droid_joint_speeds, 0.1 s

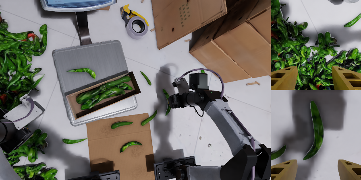R joints -7 108 64 -45 1 -18, 323 -227 106, 3 -1 -100, 18 -98 2, 49. L joints 37 108 102 -85 0 85, 278 397 266, -1 1 -100, -75 -67 0, 44. Camera 314 177 851, 9 -26 -96, -9 -96 25

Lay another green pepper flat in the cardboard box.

[-0.06, 0.03, -0.03, 0.07, 0.00, 0.09, 0.48, 0.00, 0.00, 0.00, 0.00, 0.00, 0.00, 0.54]
